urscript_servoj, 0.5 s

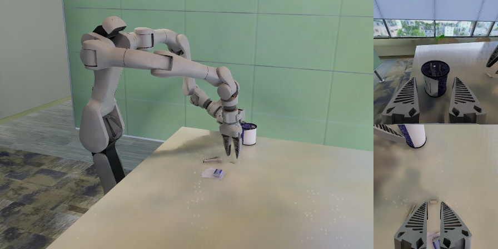R joints 18 3 -114 -48 65 -54 38, 575 57 48, 6 16 -99, 95 -33 0, 42. L joints -20 77 158 -102 -78 -41 16, 566 341 61, 87 -24 -42, -26 -96 0, 119. Camera 967 -1668 838, -32 88 -34, 94 34 0
servoj([0.3227, 0.0493, -1.9820, -0.8400, 1.1377, -0.9499, 0.6634]) # right
rq_move(166) # right
servoj([-0.3543, 1.3400, 2.7585, -1.7883, -1.3591, -0.7212, 0.2719]) # left
rq_move(2) # left

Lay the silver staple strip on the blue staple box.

servoj([0.2571, 0.0820, -1.9870, -0.7682, 1.1248, -0.9115, 0.6447]) # right
rq_move(164) # right
rq_move(0) # left
